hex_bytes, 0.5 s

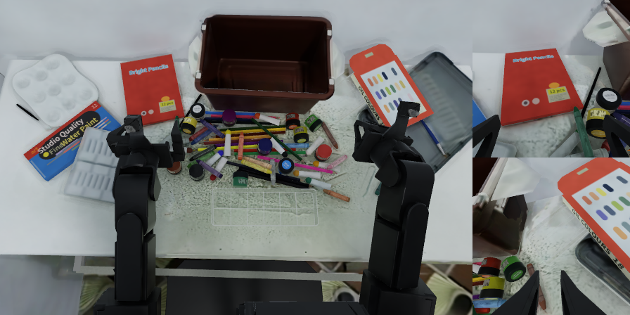R 276 646 300, -16 54 83, 96 29 -1, 20. L -174 654 301, 1 38 93, 100 -2 0, 99. Camera 731, 1 94 33, 100 -1 0

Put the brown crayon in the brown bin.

7C47A88189AA413698CBA800800800800800800029
